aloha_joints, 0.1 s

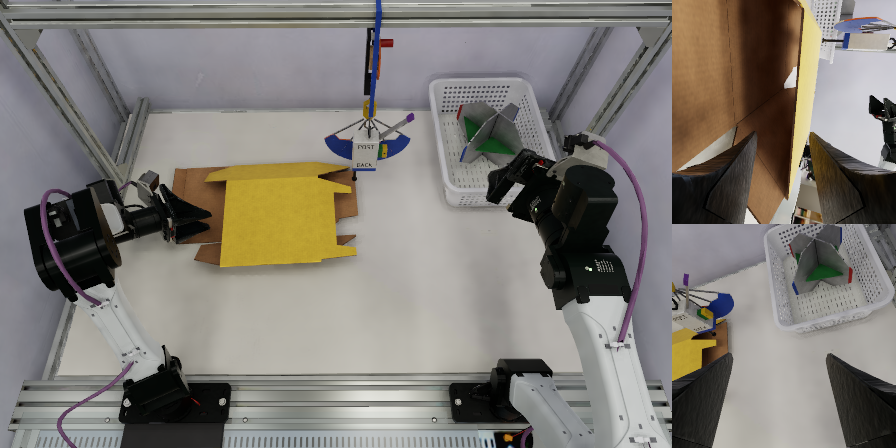R joints 0 47 52 -22 1 19, 305 -299 304, 95 -2 -30, -12 -94 -32, 84. L joints 24 117 59 -8 73 -20, 374 298 73, 51 -81 -28, 8 -28 96, 46. Camera -167 1 954, 51 1 -86, 0 -100 -1
[0.427, 2.042, 1.026, -0.133, 1.274, -0.352, 0.54, -0.002, 0.827, 0.903, -0.381, 0.021, 0.337, 1.00]

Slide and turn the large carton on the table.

[0.373, 2.077, 1.001, 0.097, 1.358, -0.530, 0.54, -0.002, 0.827, 0.903, -0.381, 0.021, 0.337, 1.00]
